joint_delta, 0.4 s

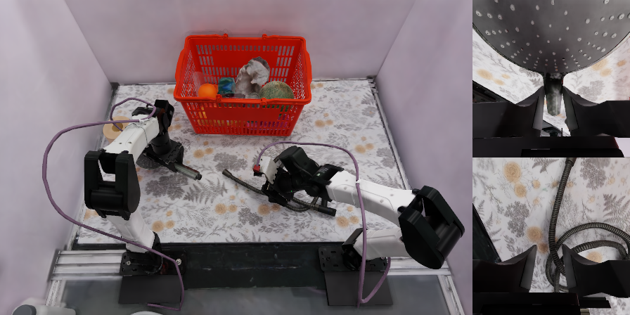R joints 43 74 39 -18 -16 -22, 201 -73 76, 24 59 -77, 94 -35 2, 46. L joints -7 100 75 -63 -5 -69, 305 251 88, 4 9 -99, 88 -48 -1, 31. Camera -185 28 947, 51 1 -86, -1 -100 -3

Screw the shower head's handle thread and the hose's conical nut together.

R560595510770645628500 L500500500500500500469
